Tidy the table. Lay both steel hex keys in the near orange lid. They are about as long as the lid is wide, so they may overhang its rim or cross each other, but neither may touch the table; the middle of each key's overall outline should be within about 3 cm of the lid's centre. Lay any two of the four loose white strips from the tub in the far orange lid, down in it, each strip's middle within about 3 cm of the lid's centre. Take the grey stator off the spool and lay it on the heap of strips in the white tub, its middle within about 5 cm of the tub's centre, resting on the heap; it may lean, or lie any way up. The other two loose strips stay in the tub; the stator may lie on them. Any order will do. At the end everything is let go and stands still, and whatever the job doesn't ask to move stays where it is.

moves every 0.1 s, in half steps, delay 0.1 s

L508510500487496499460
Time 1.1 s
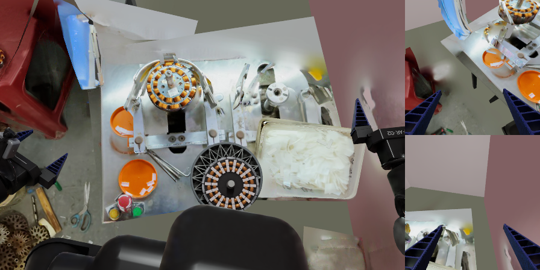C577 R594689313490527596599498510104e595701190 L409724294544559567584500445104e391669185

L514520499475492498460
L520522499473494498460
L518522500473492498461
L520520499473490500473
L520518499476490502489
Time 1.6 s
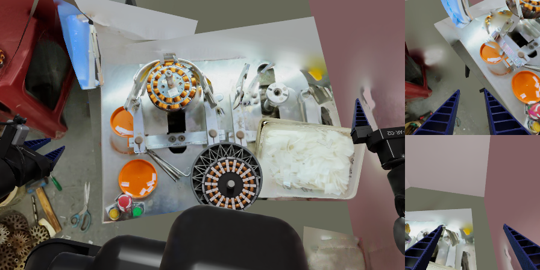C577 R594689313490527596599498510104e595701190 L412728295540572557588487454037e384661193

L522518499478490501500
L523518501478488501500
L525516502480488501500
L527514502482488502500
L527514500482486502500
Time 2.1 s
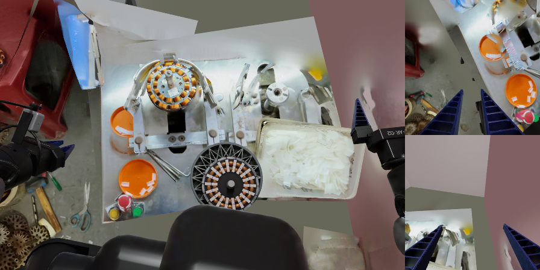C577 R594689313490527596599498510104e595701190 L418733295533583545593480469031e378653205

L529512501484488502500
L527512502486486503500
L527510502486484503500
L529508500486484501500
L527508502488484503500
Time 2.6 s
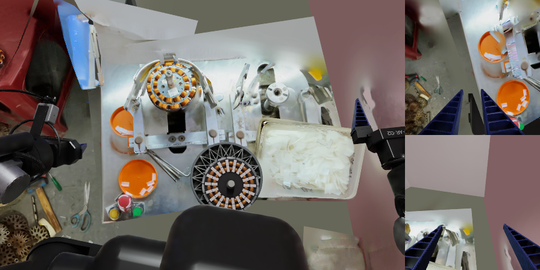C577 R594689313490527596599498510104e595701190 L424736296525589538597478487031e375649218

L525508500489482505500
L524506498489482505500
L520502499489478505500
L515500501489476505500e507484556
L510498500491474506500e510482553
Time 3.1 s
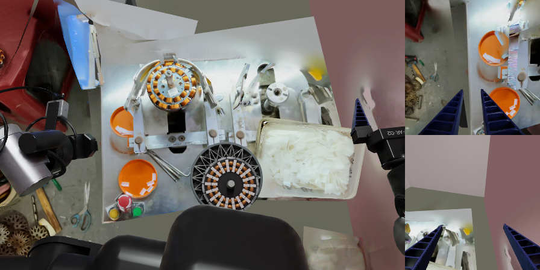C577 R594689313490527596599498510104e595701190 L429737296515594532598481509031e376645233

L506496501492470508500
L508492498491470506500
L506490499493470506500
L516488496493468504500
L524484497493470504500
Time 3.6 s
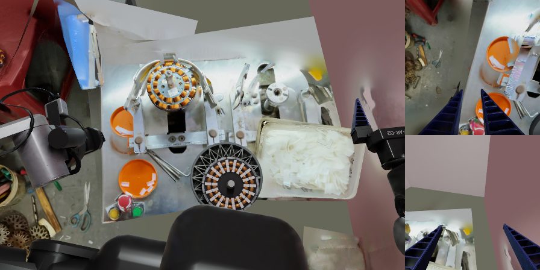C577 R594689313490527596599498510104e595701190 L431736295501597526591489539031e378645245

L533478499495470503500
L537476500497470503500
L542468505501470504500
L545462508503470505500
L530474505503484503500
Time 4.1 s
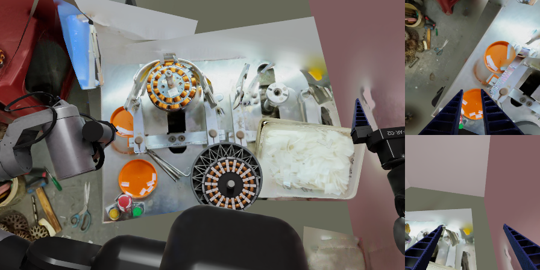C577 R594689313490527596599498510104e595701190 L438730295490597521575494565031e384660256

L511490504e508490517
Le497482503
hold
hold
hold
